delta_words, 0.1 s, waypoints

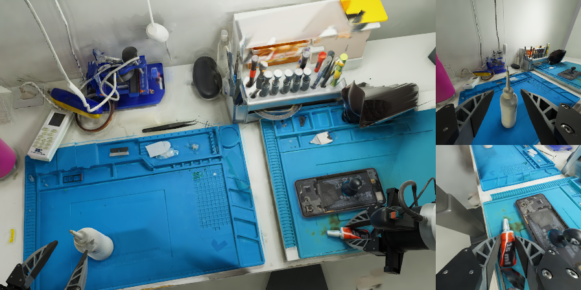R 257 818 169, -58 81 10, 17 0 98, 25. L -242 709 113, 33 27 90, 94 0 -34, 50. Camera 851, 0 92 40, 100 0 0

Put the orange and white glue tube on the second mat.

R right 4 down 3 away 1 tipaway 0 open 16 L down 1 near 1 tipaway 0 close 1
